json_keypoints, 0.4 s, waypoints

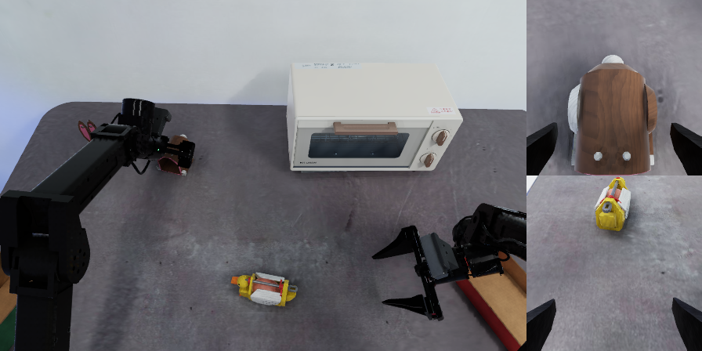R 274 -239 73, 1 87 -50, 100 -1 0, 87. L 612 212 61, 60 -18 -78, -29 -96 0, 87. Camera 3 -5 739, 62 -1 -79, -1 -100 1
{"right": {"points": [273.5, -343.2, 133.3, 220.7, -238.8, 73.5, 327.6, -239.7, 73.1]}, "left": {"points": [539.7, 234.4, 154.6, 596.2, 161.2, 61.3, 627.5, 263.6, 61.2]}}

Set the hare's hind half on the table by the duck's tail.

{"right": {"points": [273.6, -343.3, 133.3, 220.6, -238.8, 73.5, 328.1, -239.8, 73.1]}, "left": {"points": [563.0, 228.8, 125.3, 619.5, 155.4, 32.1, 650.8, 258.0, 32.0]}}
